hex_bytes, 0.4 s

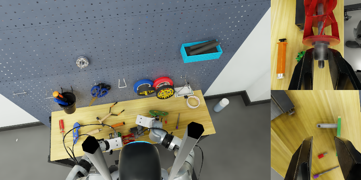R 95 1038 310, -8 89 44, 25 -41 88, 30. L -75 1064 203, 61 71 35, 24 26 -94, 18. Camera 1128, 1 90 43, 100 -1 0

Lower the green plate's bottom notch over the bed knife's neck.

7C18568886F773F76CA3B8018047FD800800800F5B
